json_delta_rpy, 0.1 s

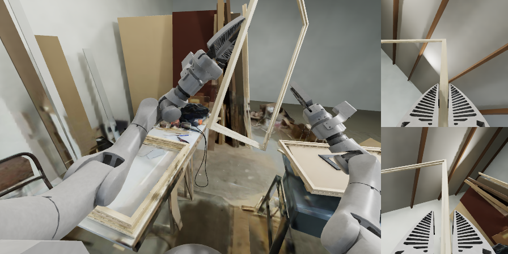R 431 -421 430, 77 32 55, 62 -57 -54, 44. L 271 -115 633, -8 -65 75, -52 68 53, 21. Base. Camera -235 25 575, 89 0 -45, 0 -100 1

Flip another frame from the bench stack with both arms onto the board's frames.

{"right": {"position": {"x": 3.2, "y": 3.0, "z": -1.2}, "grip": 0.38}, "left": {"grip": 0.00}}
